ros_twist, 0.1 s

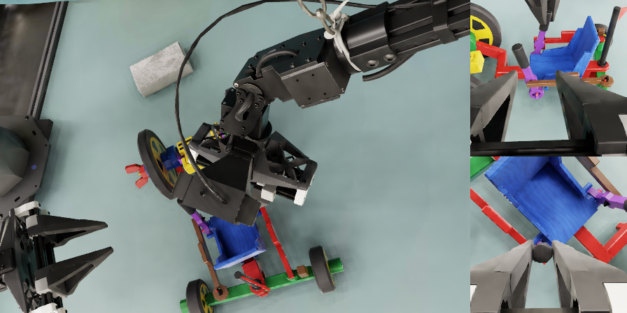R -81 -41 120, -35 25 -90, 30 94 15, 13. L -155 141 168, 44 -86 -25, -89 -45 1, 29. Camera -244 -205 707, 34 29 -89, 10 -96 -27

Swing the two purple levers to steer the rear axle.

right_twist: {linear: {x: 0.019, y: 0.011, z: 0.001}, angular: {x: -0.07, y: 0.13, z: -0.02}}
right_gripper: {position: 0.000}
left_twist: {linear: {x: 0.000, y: 0.000, z: 0.000}, angular: {x: 0.00, y: 0.00, z: 0.00}}
left_gripper: {position: 0.030}
